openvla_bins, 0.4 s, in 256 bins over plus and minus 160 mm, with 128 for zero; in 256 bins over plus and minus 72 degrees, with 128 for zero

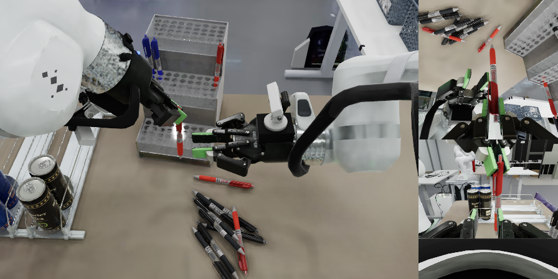R -20 9 665, -100 3 4, 0 -76 65, 29. L -55 -44 624, 51 35 79, -46 -66 59, 15. Camera 719, 2 -65 -76

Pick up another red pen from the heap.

144 134 159 122 170 95 81 141 52 155 131 120 118 0
